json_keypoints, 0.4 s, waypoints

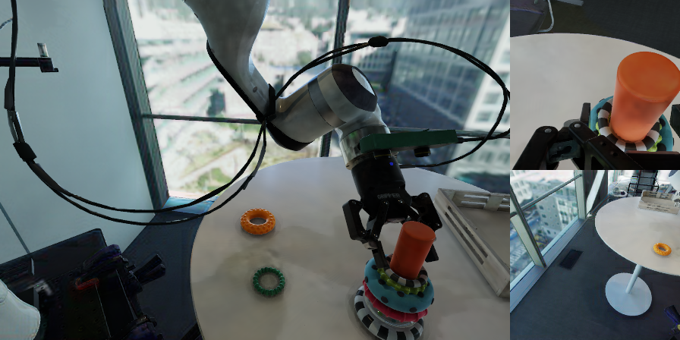R 547 -364 131, -40 -70 -59, -87 49 0, 77. Camera 203 -437 432, 54 70 -47, 79 -61 0
{"arm": {"points": [594.5, -279.9, 202.2, 589.1, -387.8, 131.2, 504.9, -340.5, 131.4]}}

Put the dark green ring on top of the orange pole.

{"arm": {"points": [594.2, -221.0, 217.1, 588.5, -328.9, 146.1, 504.7, -282.1, 146.7]}}
